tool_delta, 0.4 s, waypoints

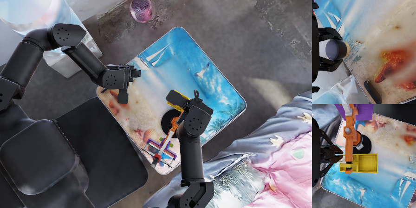R 152 1301 111, 0 100 2, 52 -1 85, 2. L -140 1450 341, 4 94 34, -100 1 8, 53. Camera 1497, 0 99 12, 100 0 0

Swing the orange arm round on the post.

R514496500502500496498 L500500500500500500459
